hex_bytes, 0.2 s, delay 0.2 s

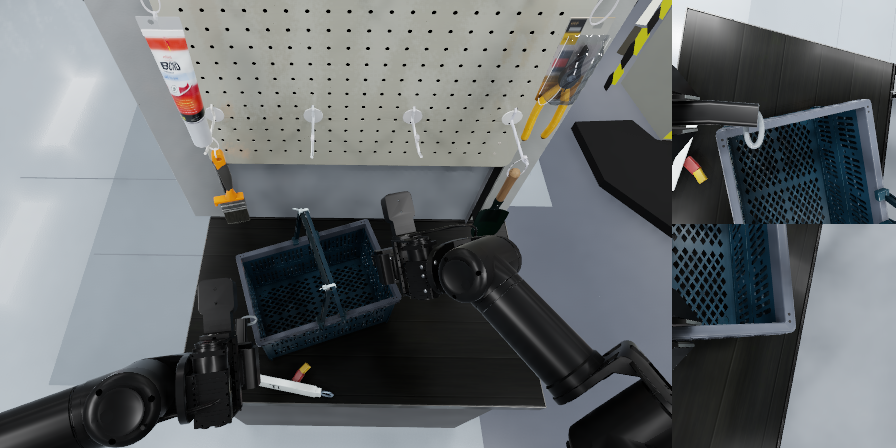R 96 802 401, -18 85 49, 95 2 32, 10. L -159 746 191, -4 92 38, 99 -3 15, 20. Camera 950, 0 86 52, 100 0 0

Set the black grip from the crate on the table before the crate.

7FB8B07F88277EA7D4FFF75D92086C7DA7B5853FFF
